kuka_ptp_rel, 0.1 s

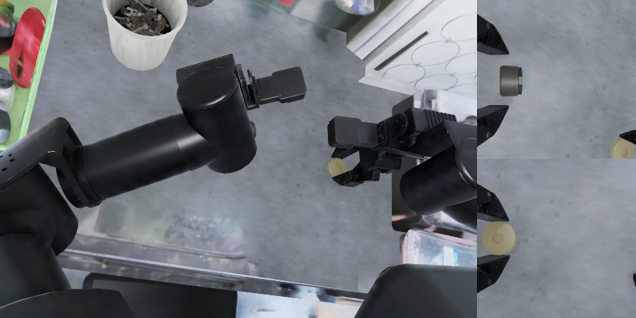R joints -60 -53 79 -126 19 66 82, 377 -202 51, 0 0 -100, 100 7 0, 43. L joints -38 26 -53 -117 -10 84 -56, 421 18 28, 15 -40 -91, -94 -34 0, 65. Camera 109 226 780, 30 -26 -92, 11 -95 30

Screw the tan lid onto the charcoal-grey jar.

R: GRIP(0.0)
L: PTP_REL {A1 0.11, A2 -0.11, A3 -0.01, A4 0.21, A5 -0.01, A6 -0.13, A7 0.08}
L: GRIP(65.3)
